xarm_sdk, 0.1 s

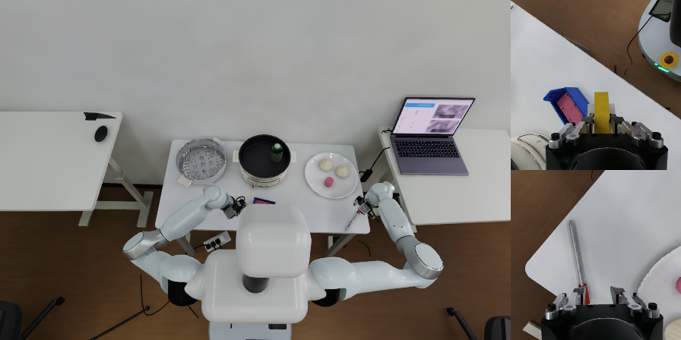R 438 -551 99, 20 -3 -98, 75 65 13, 39. L 392 40 151, 14 -42 -90, -53 73 -43, 22. Camera -128 10 1465, 50 -1 -86, 0 -100 1
right.set_servo_cartesian([437.8, -550.6, 99.5, 172.5, 8.8, 130.0])
right.set_gripper_position(402)
left.set_servo_cartesian([391.7, 39.8, 151.4, -154.4, -7.1, -147.7])
left.set_gripper_position(224)

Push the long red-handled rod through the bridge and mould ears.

right.set_servo_cartesian([444.9, -582.5, 80.6, 179.5, 16.5, 138.0])
right.set_gripper_position(404)
left.set_servo_cartesian([423.3, 30.1, 153.6, -157.2, -19.1, -138.0])
left.set_gripper_position(0)
